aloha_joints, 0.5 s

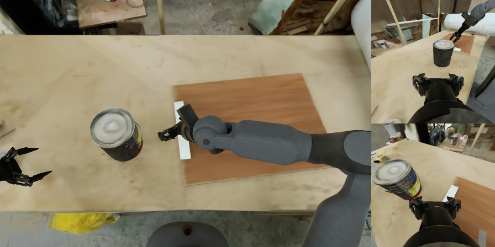R joints -145 -62 104 106 130 -29 37, 514 80 110, 43 44 -79, 64 -76 -8, 102. L joints 145 -23 -112 -88 -46 13 77, 365 501 158, 51 -60 -62, -77 -63 -2, 102. Camera 157 22 912, 42 -1 -91, -1 -100 1
[2.538, -0.398, -1.949, -1.543, -0.803, 0.218, 1.351, 1.00, -2.539, -1.085, 1.811, 1.853, 2.263, -0.501, 0.654, 1.00]

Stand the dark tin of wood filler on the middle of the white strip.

[2.623, -0.197, -1.959, -1.461, -0.818, 0.129, 1.390, 1.00, -2.474, -1.078, 1.691, 1.761, 1.879, -0.507, 0.080, 1.00]
